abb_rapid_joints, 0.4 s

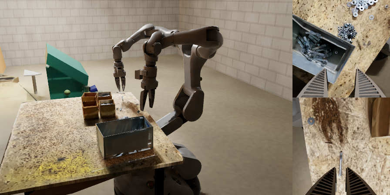R joints 51 -75 -154 -108 20 -32 68, 411 -422 88, -8 1 -100, 98 -16 -8, 22. L joints -58 62 139 -115 -49 68 -56, 464 332 226, 8 0 -100, -87 -49 -7, 69. Camera 963 1682 808, -32 -88 -34, -94 35 0
T_ROB_R: MoveAbsJ [51.4,-74.6,-154.1,-107.5,19.8,-32.1,68.4], vmax, fine, tool0;
T_ROB_R: g_MoveTo 22.1;
T_ROB_L: MoveAbsJ [-58.5,62.5,138.8,-114.8,-48.6,68.0,-56.2], vmax, fine, tool0;
T_ROB_L: g_MoveTo 68.7;

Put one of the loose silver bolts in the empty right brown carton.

T_ROB_R: MoveAbsJ [52.0,-73.1,-158.6,-106.6,20.7,-29.1,65.2], vmax, fine, tool0;
T_ROB_R: g_MoveTo 23.1;
T_ROB_L: g_MoveTo 70.4;
